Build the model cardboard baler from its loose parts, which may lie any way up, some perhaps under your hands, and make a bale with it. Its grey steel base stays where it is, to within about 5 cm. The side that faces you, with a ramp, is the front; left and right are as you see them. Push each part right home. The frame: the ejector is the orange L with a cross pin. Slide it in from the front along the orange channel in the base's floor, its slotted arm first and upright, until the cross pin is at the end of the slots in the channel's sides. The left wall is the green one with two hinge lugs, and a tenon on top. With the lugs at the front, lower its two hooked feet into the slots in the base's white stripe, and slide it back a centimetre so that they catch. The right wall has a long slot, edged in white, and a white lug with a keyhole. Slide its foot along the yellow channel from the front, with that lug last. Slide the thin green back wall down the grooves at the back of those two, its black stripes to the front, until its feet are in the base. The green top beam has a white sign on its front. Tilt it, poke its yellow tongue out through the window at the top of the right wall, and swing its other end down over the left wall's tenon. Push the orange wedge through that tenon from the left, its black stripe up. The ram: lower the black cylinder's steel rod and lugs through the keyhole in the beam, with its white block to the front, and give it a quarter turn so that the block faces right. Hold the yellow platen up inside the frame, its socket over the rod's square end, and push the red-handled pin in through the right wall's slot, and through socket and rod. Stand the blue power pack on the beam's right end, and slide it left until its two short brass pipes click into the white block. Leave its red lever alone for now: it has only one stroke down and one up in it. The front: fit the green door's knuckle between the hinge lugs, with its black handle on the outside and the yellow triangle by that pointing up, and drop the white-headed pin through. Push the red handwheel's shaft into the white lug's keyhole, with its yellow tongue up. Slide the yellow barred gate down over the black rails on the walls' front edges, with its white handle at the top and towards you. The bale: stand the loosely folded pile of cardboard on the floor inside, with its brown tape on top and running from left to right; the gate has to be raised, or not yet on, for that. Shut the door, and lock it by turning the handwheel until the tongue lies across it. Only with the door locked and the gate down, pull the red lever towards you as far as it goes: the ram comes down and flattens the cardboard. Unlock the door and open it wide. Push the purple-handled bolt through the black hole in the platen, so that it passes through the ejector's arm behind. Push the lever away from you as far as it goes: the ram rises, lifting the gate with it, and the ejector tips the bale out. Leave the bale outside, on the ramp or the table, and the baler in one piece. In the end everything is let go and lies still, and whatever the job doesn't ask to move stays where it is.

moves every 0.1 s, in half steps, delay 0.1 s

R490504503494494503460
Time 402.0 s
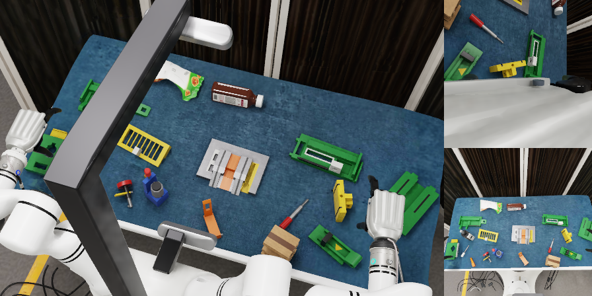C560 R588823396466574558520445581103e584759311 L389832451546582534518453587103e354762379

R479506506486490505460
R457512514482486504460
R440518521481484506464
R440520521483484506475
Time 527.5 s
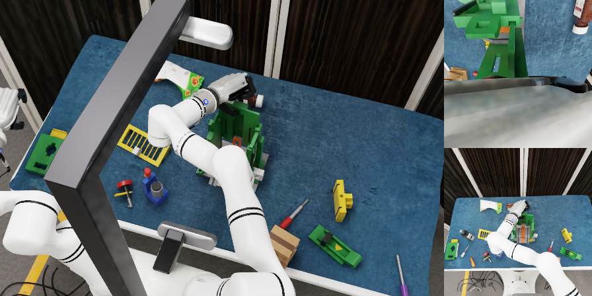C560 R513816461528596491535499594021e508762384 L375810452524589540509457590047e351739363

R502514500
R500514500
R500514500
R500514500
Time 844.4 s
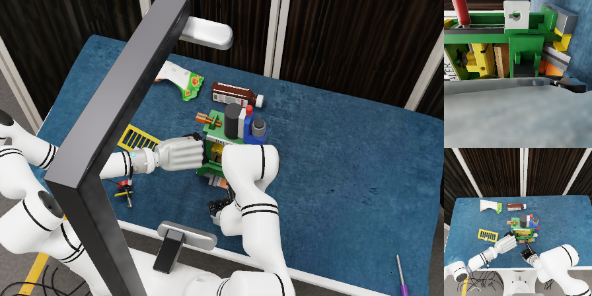C560 R506860424508504600499600496050e519750385 L479832436510584554599495490054e379761410

R502496476501518516500 L451472481472484501500
R507498472498526524500 L439470484468480503500
R508498483497530528500 L435476488468480503500
R511494489497530528500 L430486496470482503500
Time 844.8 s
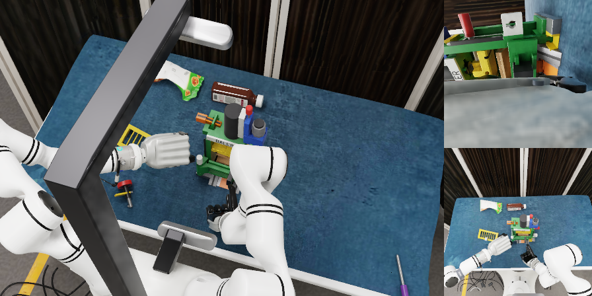C560 R507859420521506598486599497050e524753385 L469828431503594534600496502055e373750406

R513492491499530528500e545512496 L429492504472482503500
R515492491499530528500 L429502512471482505500
R515492491499528528500 L430506516471484505500
R519490494499528528500 L431516526473484508500
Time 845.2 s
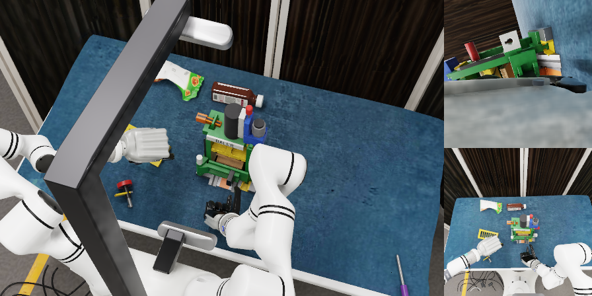C560 R509858418539512591467594502050e533755384 L455829429498600507599500517055e368740399

R523488494499528528500 L435524532475486508500
R523486494501528528500 L443534533473486508500
R525486494501528528500 L449540535475488508500
R516492495500518518500 L474522526488494505500
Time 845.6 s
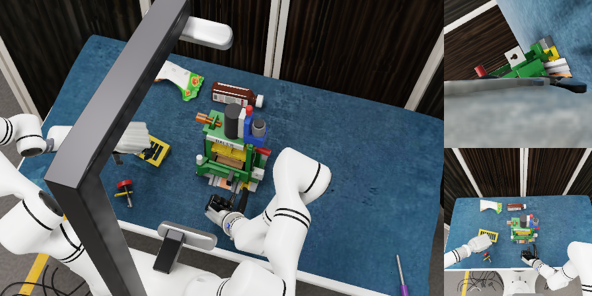C560 R514855418553521582450586511050e545758381 L442836433494598482595511529055e371733400

R516492497500516518500 L480528522488496503500
R518488498500520524500 L482542522476490500500
R516490497498516518500 L480538522484494503500
R518490498498516518500 L490540519484494503500
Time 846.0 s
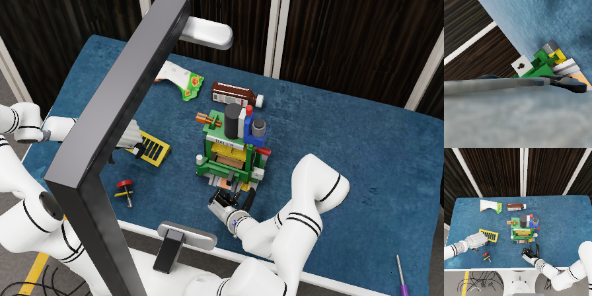C560 R517853418560528575440578518050e554759376 L435844438493594468592518535055e378735406

R520488496500520524500 L496552518474490502500
R520488498500518518500 L493546515482494504500
R522488496500518520500e530496477 L501540506486496503500
R526482496499522528500 L508544503480492500500
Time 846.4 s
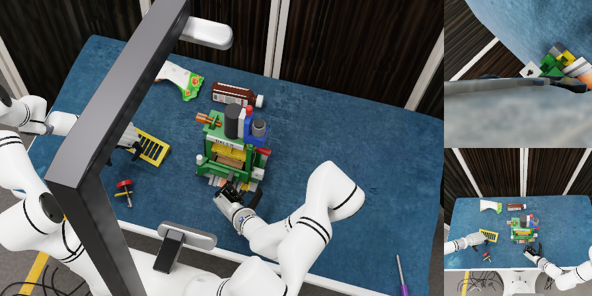C560 R521851417564537567433569526050e561759371 L432853441494588453588527539056e384741412

R536478497501526528500 L505546492488496501500
R538478498501526528500 L508538483496502500500
R538476498501526530500 L509520485
R540474498501526530500 L508504497
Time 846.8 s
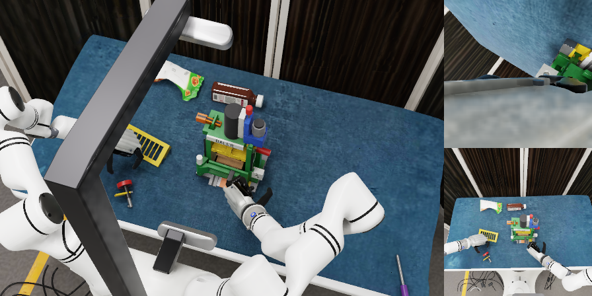C560 R528847417566551555426554539050e569758363 L432861439494584446587531539056e388748415

R542472498501524530500 L508496503
R547472496499524530500 L510494501
R551468497499524528500 L510494501
R553466497501524528500 L510494499
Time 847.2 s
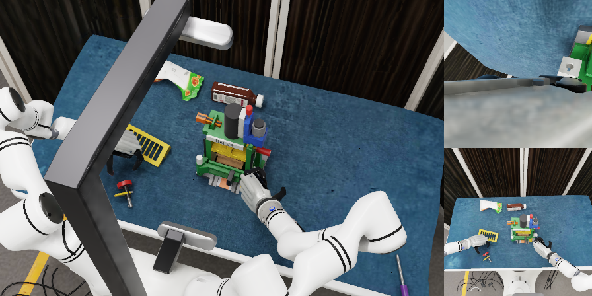C560 R536842417562565543424537553050e577755351 L432862439494584446586531539056e388748415

R555464497501524528500 L510496499
R559464495501524528500 L510496501
R563460496503524528500 L508494503
R567458494504524526500 L508494503
